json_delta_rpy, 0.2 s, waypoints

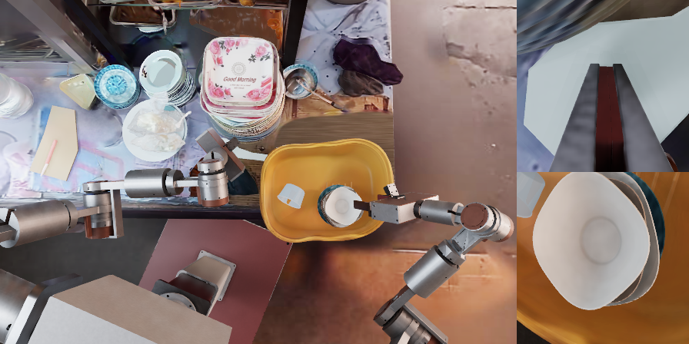R 475 -366 143, -6 54 -84, 51 -70 -50, 84. L 475 71 25, 30 8 -95, -44 -87 -21, 0. Camera 308 -109 1258, 11 5 -99, 39 -92 0

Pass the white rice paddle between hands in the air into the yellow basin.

{"right": {"position": {"x": -0.1, "y": 0.0, "z": -0.2}}, "left": {"position": {"x": 0.0, "y": 0.8, "z": -4.8}, "rotation": {"roll": 0.0, "pitch": -0.1, "yaw": 0.1}}}
